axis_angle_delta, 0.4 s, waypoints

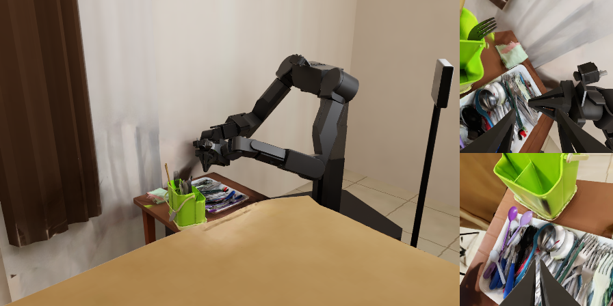R 533 -8 147, 33 61 -72, 66 -70 -29, 4. L 536 74 233, 48 -73 -48, -29 -65 70, 47. Camera 1048 1676 868, -33 -88 -34, -94 35 0

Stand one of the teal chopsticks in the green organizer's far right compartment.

right position: 2.3 -1.6 -3.1; rotation: -0.56 0.45 -0.70 24.5; gripper: 1.0
left gripper: 4.8
